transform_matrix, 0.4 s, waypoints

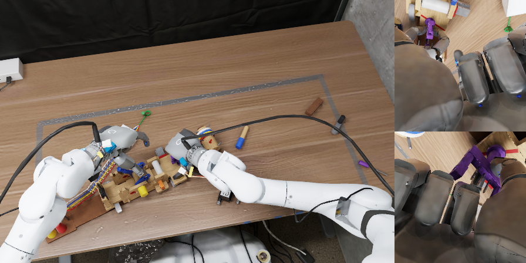R 511 47 67, 15 -13 -98, -95 -29 -11, 10, tips -57 -154 228, -55 -170 229, -30 -145 134, -9 -147 131, 10 -153 122. L 480 155 184, -14 -19 -97, 98 -19 -10, 77, tips -72 124 225, -72 216 225, -30 153 127, -9 155 123, 10 161 115. Camera 47 80 1131, 46 -9 -88, -19 -98 0
right matrix: 0.268 -0.951 0.155 0.511 -0.948 -0.289 -0.132 0.047 0.171 -0.111 -0.979 0.067; gripper: 0.010; thumb: -0.057 -0.154 0.228; index: -0.055 -0.170 0.229; middle: -0.030 -0.145 0.134; ring: -0.009 -0.147 0.131; little: 0.010 -0.153 0.122
left matrix: 0.166 0.977 -0.137 0.480 0.963 -0.190 -0.190 0.155 -0.211 -0.100 -0.972 0.184; gripper: 0.077; thumb: -0.072 0.124 0.225; index: -0.072 0.216 0.225; middle: -0.030 0.153 0.127; ring: -0.009 0.155 0.123; little: 0.010 0.161 0.115

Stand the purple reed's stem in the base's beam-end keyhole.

right matrix: 0.269 -0.950 0.158 0.511 -0.948 -0.290 -0.132 0.047 0.171 -0.115 -0.979 0.065; gripper: 0.000; thumb: -0.057 -0.153 0.229; index: -0.055 -0.171 0.229; ring: -0.009 -0.147 0.130
left matrix: 0.166 0.977 -0.135 0.480 0.963 -0.190 -0.190 0.155 -0.211 -0.099 -0.972 0.184; gripper: 0.080; thumb: -0.072 0.125 0.225; index: -0.072 0.216 0.226
